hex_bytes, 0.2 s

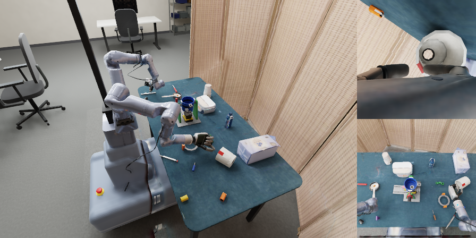R 201 793 646, 64 30 -71, 53 50 69, 20, tips -7 110 107, -24 130 133, -28 82 82, -48 88 81, -64 89 70. L -280 835 1407, -28 96 -8, -25 0 97, 24, tips -17 107 106, -2 129 134, 8 89 66, 27 85 67, 45 85 61. Camera 873, -1 65 76, 100 1 0

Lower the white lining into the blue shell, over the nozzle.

81E7FC8458237F0811BDE800800800800800800800800800800800800800800800800800800800800800AFF800800800800800800800800800800800800800800800
